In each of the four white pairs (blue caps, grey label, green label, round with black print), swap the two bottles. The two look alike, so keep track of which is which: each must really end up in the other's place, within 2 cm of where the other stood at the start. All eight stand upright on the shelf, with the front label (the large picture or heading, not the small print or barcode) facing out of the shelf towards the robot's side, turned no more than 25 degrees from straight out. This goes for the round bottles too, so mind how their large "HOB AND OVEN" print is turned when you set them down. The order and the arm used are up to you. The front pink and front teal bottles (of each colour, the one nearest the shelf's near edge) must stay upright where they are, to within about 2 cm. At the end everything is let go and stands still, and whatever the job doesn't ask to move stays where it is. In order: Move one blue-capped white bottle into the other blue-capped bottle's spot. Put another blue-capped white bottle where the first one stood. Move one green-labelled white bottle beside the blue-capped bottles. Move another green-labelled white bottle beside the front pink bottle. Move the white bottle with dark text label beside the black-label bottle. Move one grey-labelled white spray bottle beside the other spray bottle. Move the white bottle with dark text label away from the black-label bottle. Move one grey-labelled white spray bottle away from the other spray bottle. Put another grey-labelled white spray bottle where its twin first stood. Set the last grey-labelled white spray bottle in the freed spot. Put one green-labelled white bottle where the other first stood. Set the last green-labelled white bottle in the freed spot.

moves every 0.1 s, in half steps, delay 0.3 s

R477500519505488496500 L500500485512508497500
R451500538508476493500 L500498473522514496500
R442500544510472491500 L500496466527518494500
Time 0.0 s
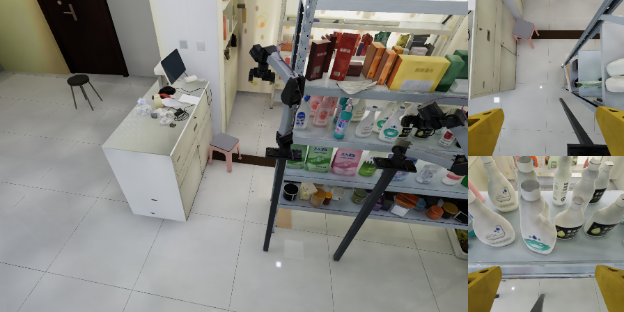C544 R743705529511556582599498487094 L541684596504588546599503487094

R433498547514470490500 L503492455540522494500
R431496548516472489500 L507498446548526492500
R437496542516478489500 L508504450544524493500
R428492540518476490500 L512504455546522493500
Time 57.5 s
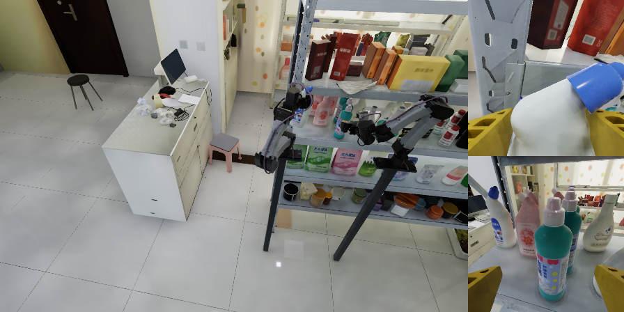C544 R669716547487509599599499514093 L598679551563508577575469442070

L542538515495510497490
L537534518499504496490
L537532518501502496490
L539534518503498497490
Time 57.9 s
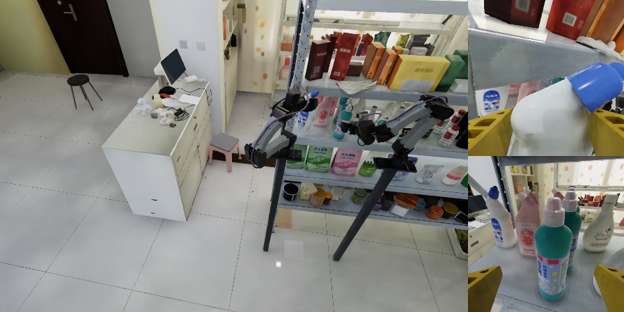C544 R669716547487509599599499514093 L606686551574510567566466433070

L534536523503490497490
L522538537506476500490
L513540550507464502490
L511538551509460502490
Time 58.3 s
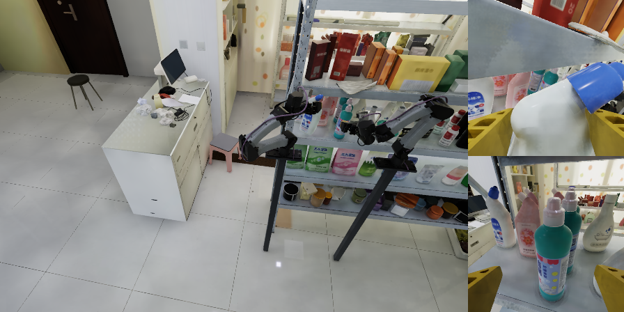C544 R669716547487509599599499514093 L615690549582509557557468424070

L518538540509466502490
L518542539508462500490
L513546542506456498490
L508550541504452499490
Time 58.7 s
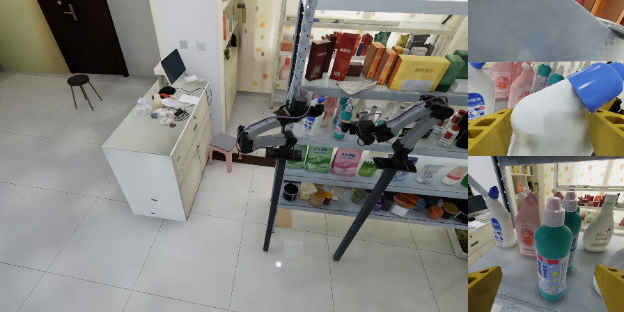C544 R669716547487509599599499514093 L618695555573506568566470431070

L504552541504452499490
L494550543501452498490
L486546546501454498490
L482540545499458496490
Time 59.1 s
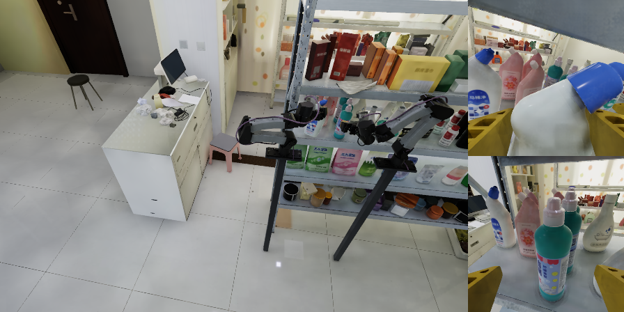C544 R669716547487509599599499514093 L622703560560504580577472443070

L481538543499460496490
L478536540499464498490
L478538538498468499490
L475534537498472501490
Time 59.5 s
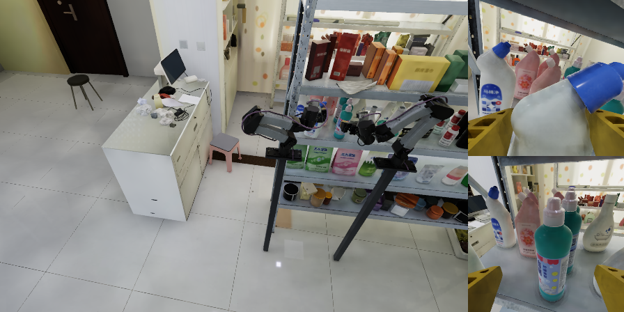C544 R669716547487509599599499514093 L623708566544503590586471458070

L473534535499474502490
L475532535499478504490
L477532534498480509490
L481530535499484511490
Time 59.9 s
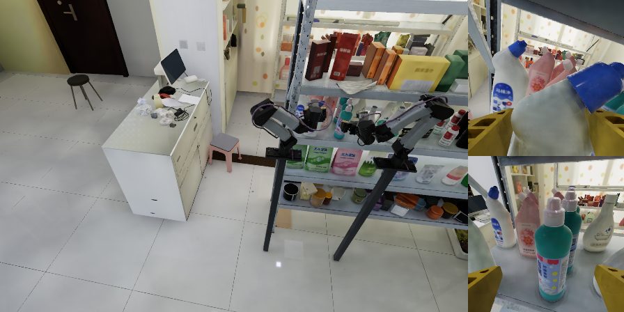C544 R669716547487509599599499514093 L621711572531502595591470471070

L485524534501486510490
L486516538501486510490
L486508544502486508490
L481506547502486508490
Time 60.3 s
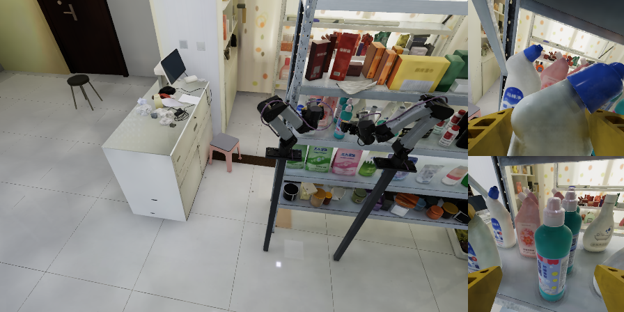C544 R669716547487509599599499514093 L618712579520501598593469481070

L479504550503486510490
L482504545503488510490
L485508540501490510490
L482508539502490508490
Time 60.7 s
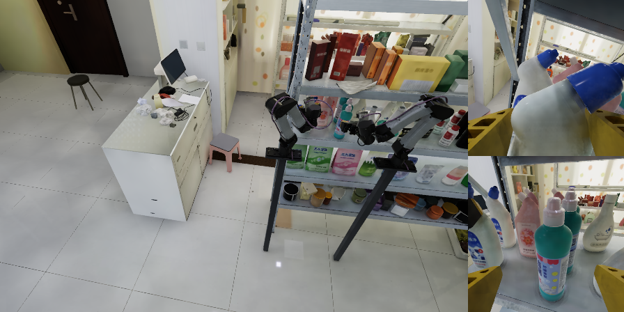C544 R669716547487509599599499514093 L614713587510499599595470490070

L478506540502490506490
L480524525498494509490
L485542505493498512490
L494556493489502514490
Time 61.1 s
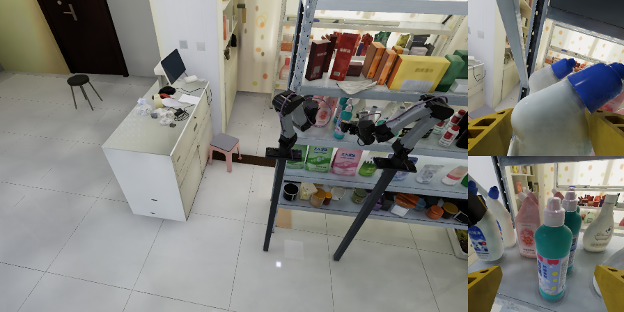C544 R669716547487509599599499514094 L609713594502497600596471498070

L495566489487504519490
L495570491482500522490
L496564493481498527490
L496558493480498525490
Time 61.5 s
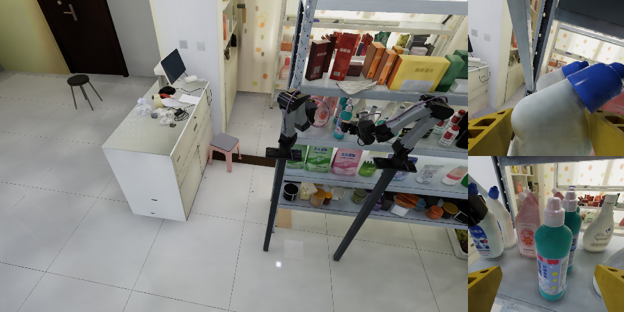C544 R669716547487509599599499514094 L608715595500497600596472500070

L494556493480498525490
L494556493480498525490
L496556493480498525490
L496556493480498525490
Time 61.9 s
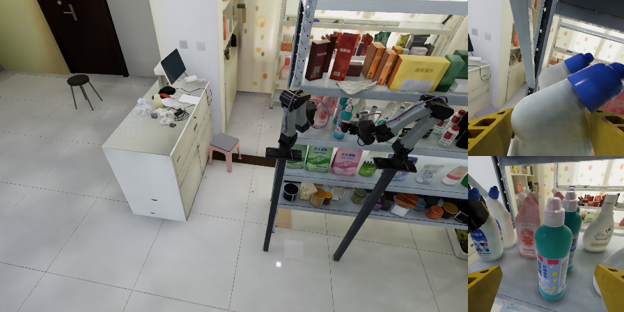C544 R669716547487509599599499514094 L608716595499497600596473500070

L496556493480498525490
L496556495482500524490
L496556495482500524490
L499544496485500519490
L499534498488502516490
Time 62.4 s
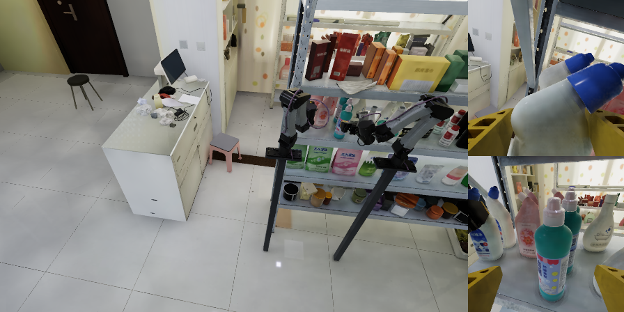C544 R669716547487509599599499514094 L607716595499497600596472501070

L501528498489502514490
L502522499493502511490
L504516499494502508490
L504510501495502506490
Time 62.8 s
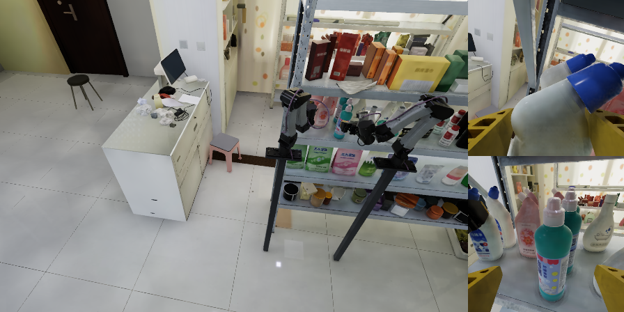C544 R669716547487509599599499514094 L607716595497497600596472502070

L506504500497502505490
L507502502499502502490
L507502502
L507502502
L507502502
L507502502
L507502502
L507502502
L505502503
L505502503
L504502501
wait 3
